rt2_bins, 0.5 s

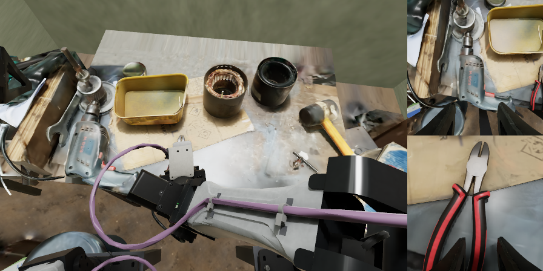R 218 34 29, 61 4 -79, 11 -99 4, 27. L 274 272 317, 48 1 -88, -1 -100 -1, 35. Camera 61 2 573, 43 -4 -90, -4 -100 2

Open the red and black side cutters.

0 134 129 120 127 127 128 180 128 128 128 128 128 128 157
